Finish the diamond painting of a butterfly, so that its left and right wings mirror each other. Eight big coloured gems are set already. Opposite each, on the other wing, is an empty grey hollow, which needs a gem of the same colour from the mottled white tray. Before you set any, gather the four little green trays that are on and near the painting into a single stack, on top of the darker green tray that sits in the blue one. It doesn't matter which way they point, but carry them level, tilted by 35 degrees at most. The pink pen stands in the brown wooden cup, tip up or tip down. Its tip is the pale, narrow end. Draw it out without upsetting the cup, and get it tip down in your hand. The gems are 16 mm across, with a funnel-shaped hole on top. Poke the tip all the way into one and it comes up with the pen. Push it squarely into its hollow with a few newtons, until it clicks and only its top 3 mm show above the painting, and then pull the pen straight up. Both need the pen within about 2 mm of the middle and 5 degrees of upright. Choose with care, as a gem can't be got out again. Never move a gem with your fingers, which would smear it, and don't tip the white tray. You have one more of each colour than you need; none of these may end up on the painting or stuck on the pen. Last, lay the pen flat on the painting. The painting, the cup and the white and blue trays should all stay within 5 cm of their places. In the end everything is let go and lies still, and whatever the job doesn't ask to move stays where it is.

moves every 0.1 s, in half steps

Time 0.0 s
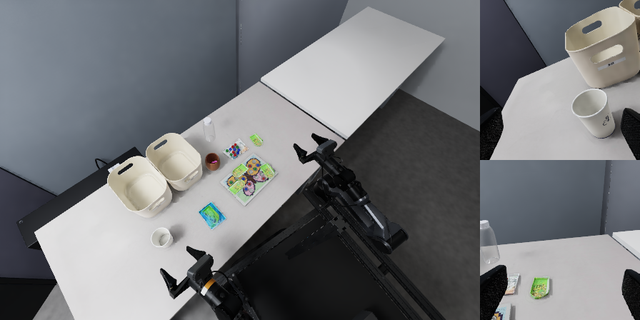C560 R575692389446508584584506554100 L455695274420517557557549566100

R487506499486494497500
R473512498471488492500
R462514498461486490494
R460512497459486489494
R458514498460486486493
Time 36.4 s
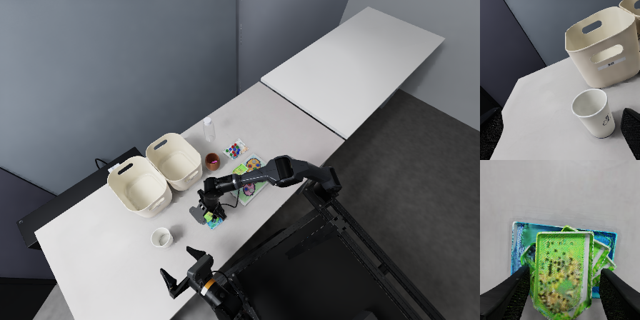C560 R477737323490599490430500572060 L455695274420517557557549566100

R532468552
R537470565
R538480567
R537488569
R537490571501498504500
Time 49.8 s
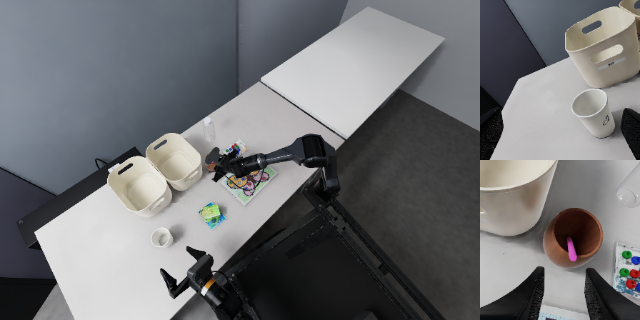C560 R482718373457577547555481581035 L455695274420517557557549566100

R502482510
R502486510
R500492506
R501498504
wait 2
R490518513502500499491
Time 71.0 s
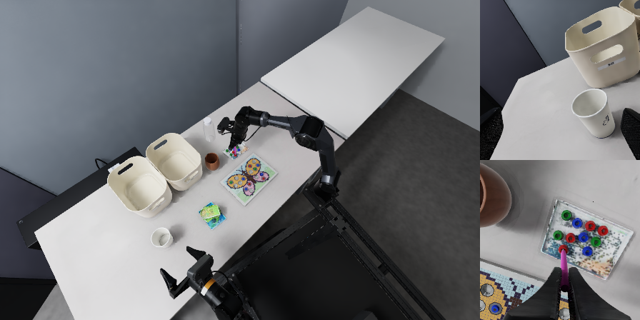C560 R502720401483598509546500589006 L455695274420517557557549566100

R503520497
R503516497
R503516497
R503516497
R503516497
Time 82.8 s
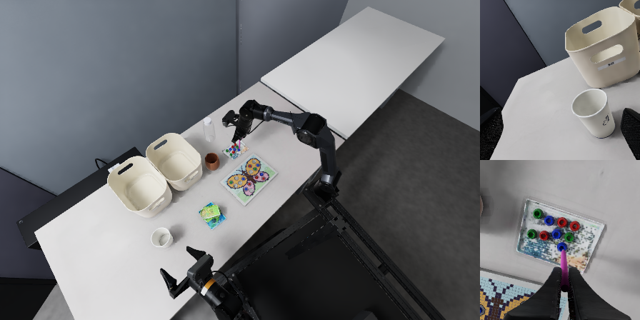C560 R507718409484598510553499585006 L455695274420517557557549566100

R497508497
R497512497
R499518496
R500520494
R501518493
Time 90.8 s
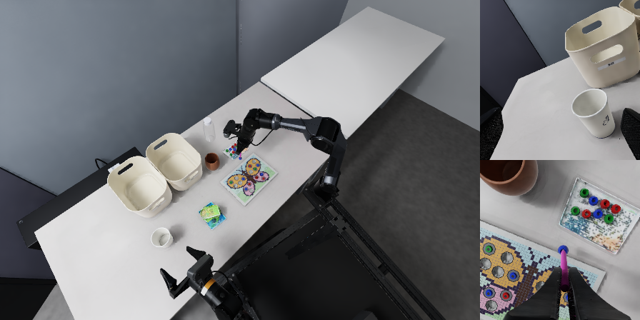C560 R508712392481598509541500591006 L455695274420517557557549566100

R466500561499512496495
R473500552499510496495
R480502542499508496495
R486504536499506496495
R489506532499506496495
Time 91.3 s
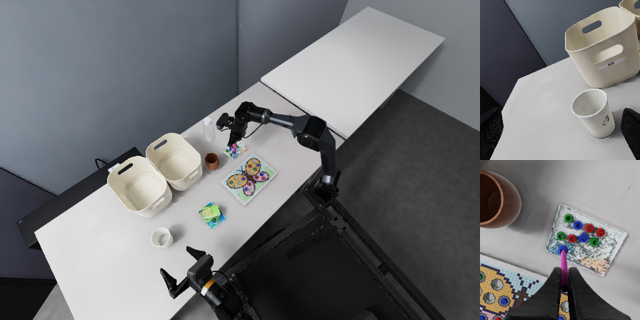C560 R501712401481598510545500589006 L455695274420517557557549566100

R492506529499506496495
R495506526499506496495
R497504520
R503506514
R506510510
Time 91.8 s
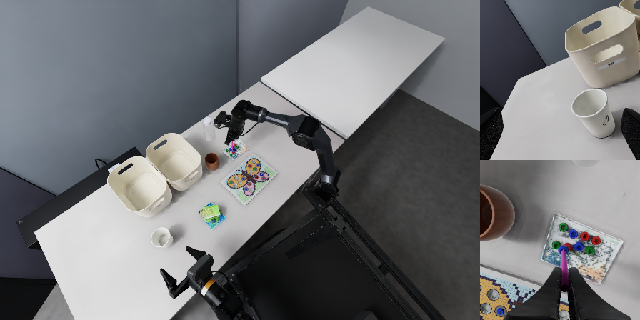C560 R499713404482598510547500588006 L455695274420517557557549566100

R508512510
R507514508
R506514509
R506514509
R506512509
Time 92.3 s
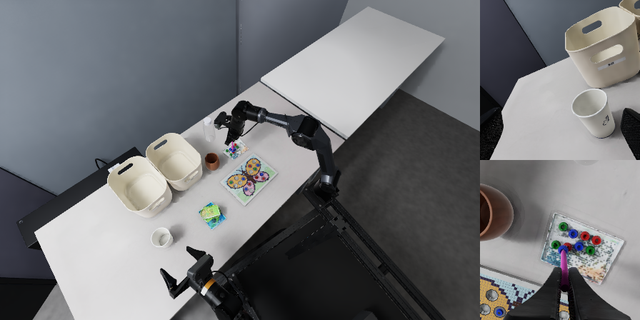C560 R499714404482598509547500588006 L455695274420517557557549566100

R506512509
R506510509
R507510508
R507508508
R507508508
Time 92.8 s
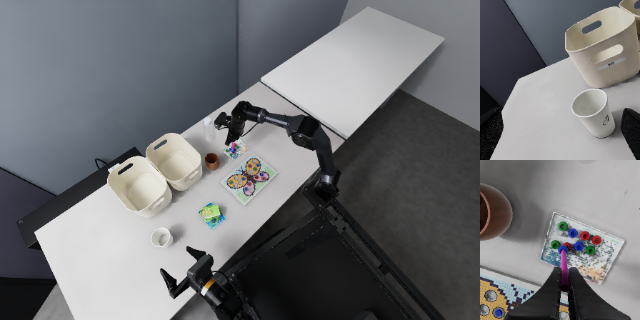C560 R499715404483598509547500588006 L455695274420517557557549566100

R506506509
R502504506
hold
hold
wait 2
R517488478502496499495
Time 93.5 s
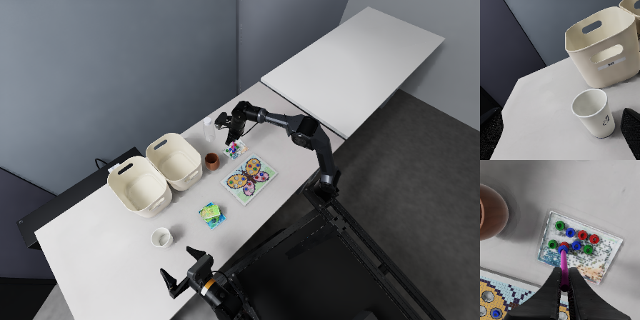C560 R500716405484598509548500588006 L455695274420517557557549566100

R534476456500492500495
R528476458501492502495
R528476448501488504495
R533484437501486504495
R543490424501484504495
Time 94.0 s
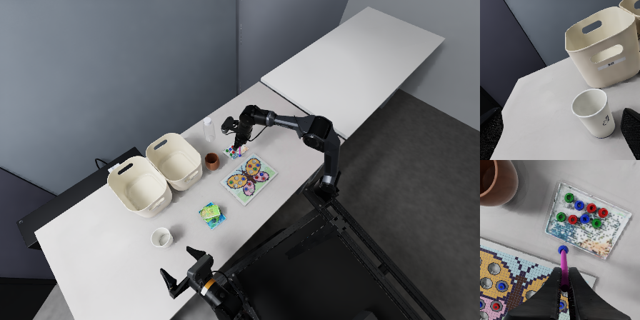C560 R509714396485598508544499590006 L455695274420517557557549566100

R529490443501486504495
R529490443501486504495
R532490440501486504495
R536492434501486504495
R529492443501488504495
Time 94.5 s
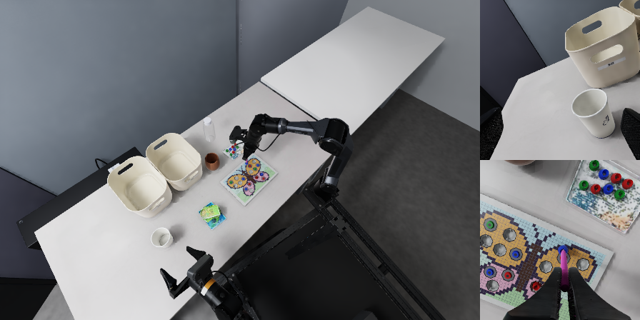C560 R517714384484598507538499593006 L455695274420517557557549566100

R524494452500490504495
R521496461500492504495
R516496465501492504495
R513496469499494503495
R510496472499494503495
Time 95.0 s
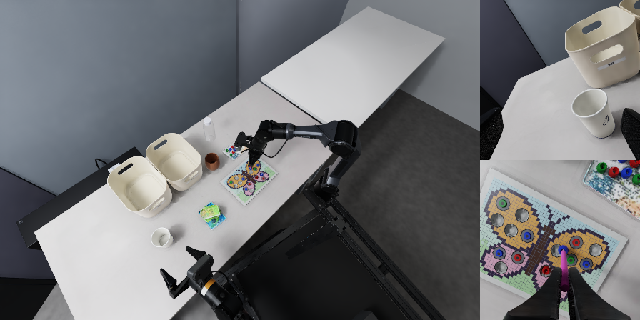C560 R521715378483598507533499594006 L455695274420517557557549566100

R506496478
R502500484
R499502487
R498504490
R496502491
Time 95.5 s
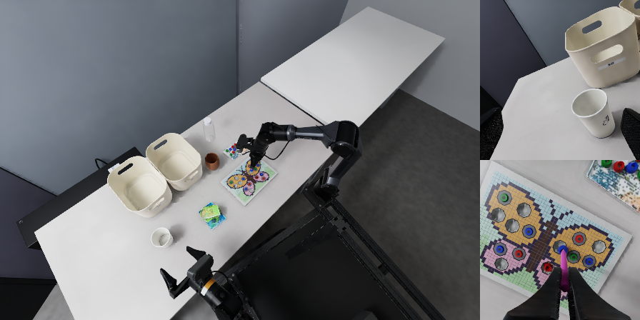C560 R522716377483598507533499595006 L455695274420517557557549566100

R496502491
R496502491
R498502490
R498502490
R498500490
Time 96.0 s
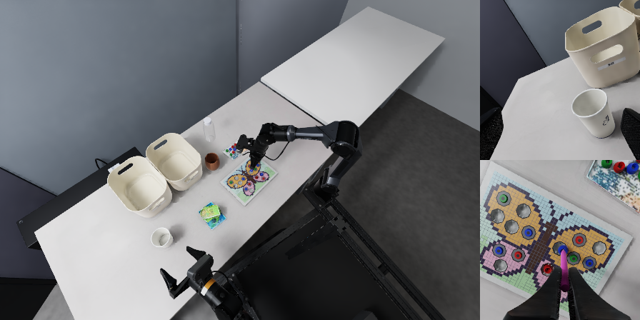C560 R522717377482598507533499595006 L455695274420517557557549566100

R498500490
R498498490
R498498490
R499498492
R498498494
R499498496
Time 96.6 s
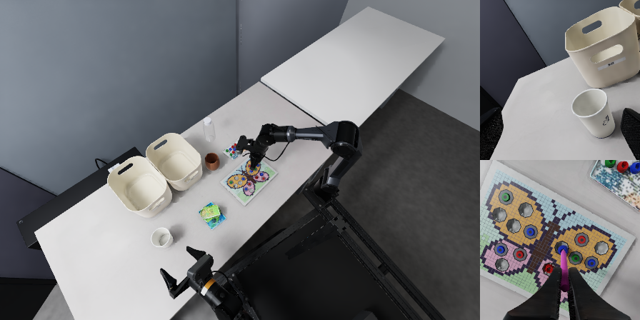C560 R522717376482598507532499595006 L455695274420517557557549566100

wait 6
R500502500
R500504500
R500506500
R500506500
R500508500
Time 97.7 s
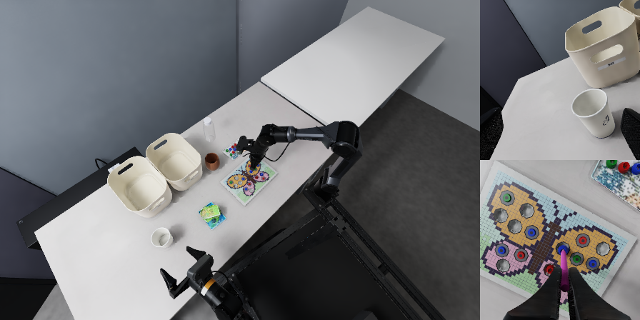C560 R522717376482598507532499595006 L455695274420517557557549566100

R500508500
R500508500
R500510500
R500510500
R500512500
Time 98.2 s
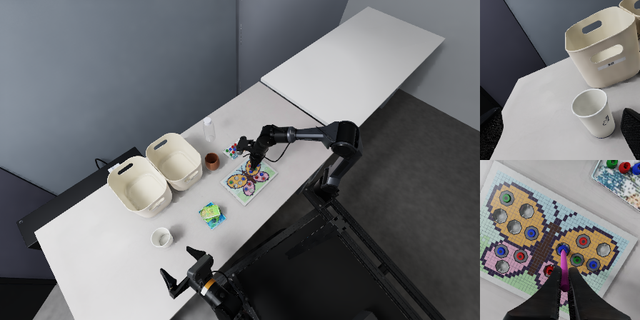C560 R522718376481598507532499595006 L455695274420517557557549566100

R500516500
R500518500
R504524500
R508528499
R508526499
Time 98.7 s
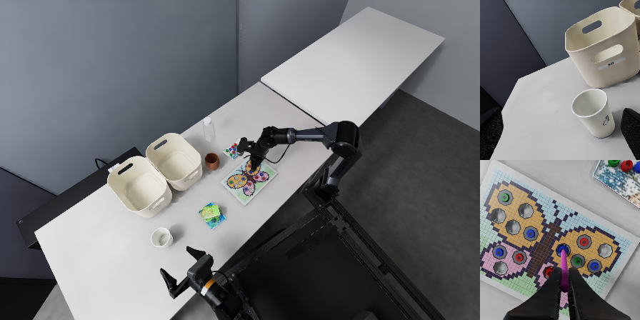C560 R522720376480598507532499595006 L455695274420517557557549566100

R506522500
R506520500
R506518500
R506518500
R506520500
R500500500
R494480502
R496468501
R496456501
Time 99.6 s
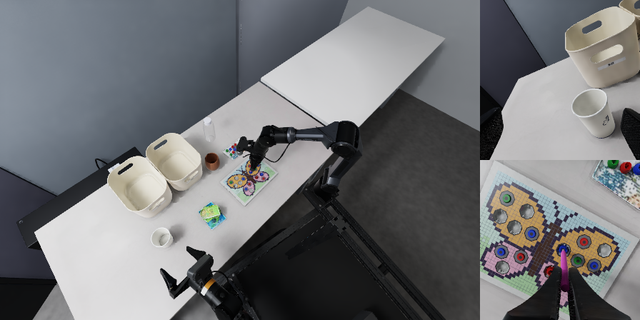C560 R522718376481598507532500595006 L455695274420517557557549566100

R482458525501504497495
R466460548502508499495
R471472546502508499495
R470486555499510496495
R465494564499510496495
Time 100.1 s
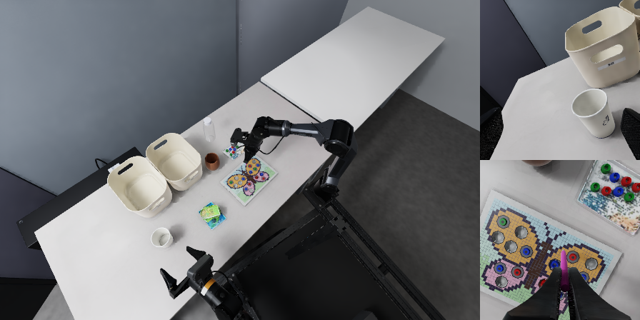C560 R515712383480598508536500593006 L455695274420517557557549566100

R457494576499512496495
R472496552500508496495
R472496552500508496495
R467496558499510496495
R464494566499512498495
